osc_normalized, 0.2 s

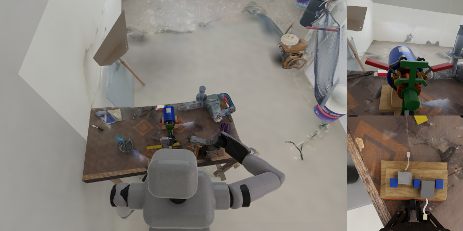R 356 -159 20, 11 32 -94, 95 -31 0, 10. L 457 54 91, 97 -4 -24, -1 -99 13, 9. Camera -120 -3 1292, 52 3 -85, 1 -100 -3

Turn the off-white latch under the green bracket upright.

[0.000, 0.000, 0.000, -0.001, -0.003, -0.011, 0.27, 0.001, -0.006, 0.001, 0.168, 0.001, -0.009, 0.37]
